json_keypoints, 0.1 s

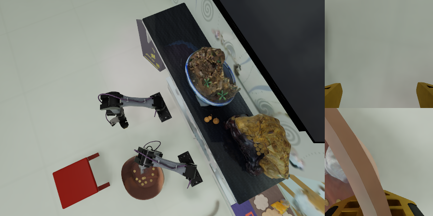R -249 -65 -331, -39 3 -92, 75 59 -30, 7. L -340 288 -253, -27 -37 -89, -17 93 -33, 75. Camera -92 4 1055, 9 20 -98, 91 -42 0
{"right": {"points": [-202.0, -68.3, -220.4, -259.1, -73.2, -326.7, -238.8, -57.2, -334.9]}, "left": {"points": [-307.0, 332.2, -146.8, -348.0, 331.6, -269.1, -331.5, 243.8, -237.5]}}

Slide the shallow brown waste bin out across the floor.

{"right": {"points": [-200.0, -51.4, -204.9, -256.9, -29.4, -308.7, -239.0, -23.5, -315.4]}, "left": {"points": [-307.1, 332.1, -146.7, -348.0, 330.8, -268.8, -331.7, 244.1, -237.5]}}
